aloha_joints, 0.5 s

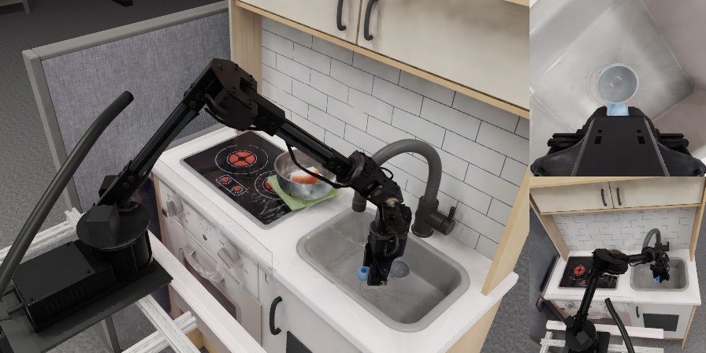R joints -39 41 -4 3 54 -4, 311 -249 53, 0 1 -100, -61 -79 -1, 21. Camera -184 -579 658, 51 63 -59, 78 -63 0
[-0.676, 0.715, -0.067, 0.059, 0.942, -0.063, 0.41]

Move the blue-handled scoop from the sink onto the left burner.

[-0.722, 0.538, 0.064, 0.040, 0.995, -0.099, 0.00]
